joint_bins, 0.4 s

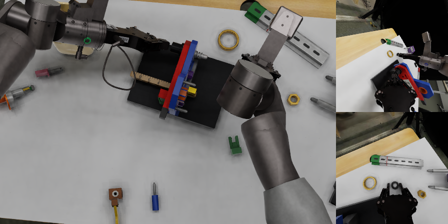R joints 16 5 -26 -74 59 32 -63, 493 -172 15, 46 -22 -86, -45 -89 -1, 34. L joints -46 25 68 -47 -66 34 -47, 495 36 80, 10 -86 -49, -53 -47 71, 0. Camera 149 -7 1087, 20 2 -98, 10 -99 0

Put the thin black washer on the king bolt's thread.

131 129 125 130 131 127 127 124 128 128 128 128 128 128 128 0
